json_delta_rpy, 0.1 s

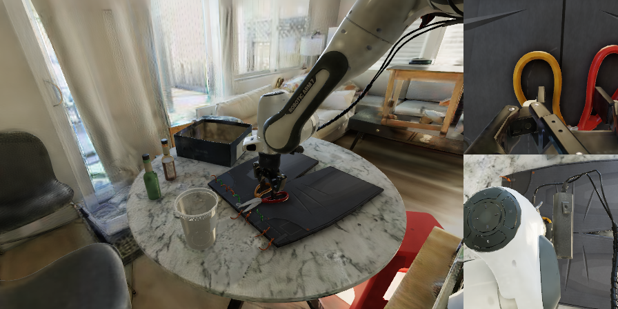R 562 26 29, 0 0 -100, -100 3 0, 55. Camera 112 516 515, 72 -53 -45, -61 -79 -3

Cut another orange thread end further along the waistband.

{"arm": {"position": {"x": 0.3, "y": -11.7, "z": -0.2}}}
